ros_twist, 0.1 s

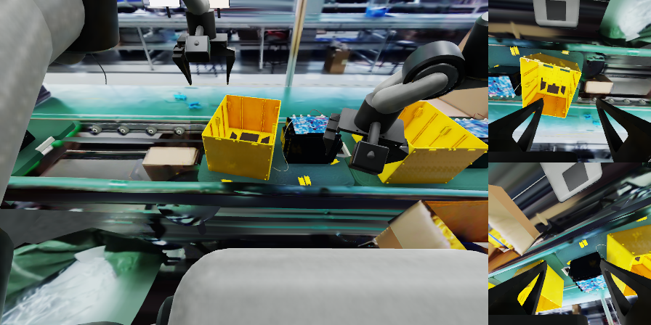R 351 -169 258, 10 -5 -99, 43 90 0, 89. L 533 150 347, 0 0 -100, -4 100 0, 89. Base. Camera 61 61 537, 70 0 -72, 0 -100 0

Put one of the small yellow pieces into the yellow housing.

right_twist: {linear: {x: 0.000, y: 0.000, z: 0.000}, angular: {x: 0.00, y: 0.00, z: 0.00}}
right_gripper: {position: 0.089}
left_twist: {linear: {x: 0.000, y: 0.000, z: 0.000}, angular: {x: 0.00, y: 0.00, z: 0.00}}
left_gripper: {position: 0.089}
cmd_vel: {linear: {x: 0.049, y: 0.004}, angular: {z: 0.00}}
